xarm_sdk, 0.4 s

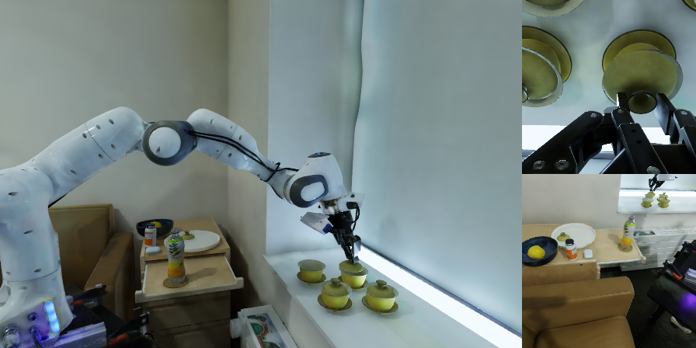R 695 -489 174, 27 -20 -94, 58 81 -1, 28. Camera -204 -847 558, 77 62 -13, 62 -78 -1
arm.set_servo_cartesian([694.7, -489.4, 173.6, -179.7, 19.7, 144.4])
arm.set_gripper_position(280)

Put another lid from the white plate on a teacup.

arm.set_servo_cartesian([707.7, -491.6, 180.5, -179.9, 21.0, 145.3])
arm.set_gripper_position(0)
